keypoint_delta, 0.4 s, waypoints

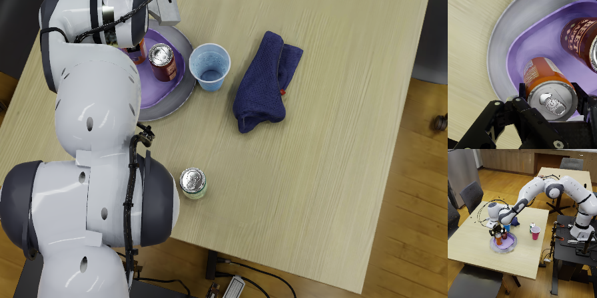R -207 1126 514, -4 100 -1, 25 0 -97, 58. Camera 1222, 0 97 23, 100 0 0

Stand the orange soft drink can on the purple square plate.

R499502501520500462500499540
